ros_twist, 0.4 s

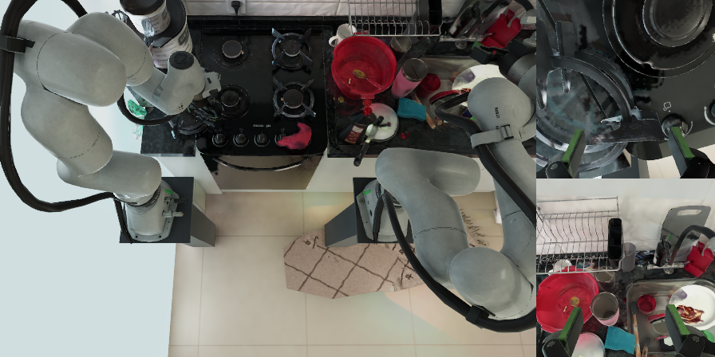R 352 -612 439, 84 0 -55, 0 -100 -1, 90. L 318 244 72, 0 0 -100, -36 -93 -1, 91. Camera -249 9 1227, 27 -1 -96, 0 -100 1

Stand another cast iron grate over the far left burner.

right_twist: {linear: {x: 0.000, y: 0.000, z: 0.000}, angular: {x: 0.00, y: 0.00, z: 0.00}}
right_gripper: {position: 0.090}
left_twist: {linear: {x: 0.000, y: -0.002, z: 0.000}, angular: {x: 0.00, y: 0.00, z: 0.00}}
left_gripper: {position: 0.051}
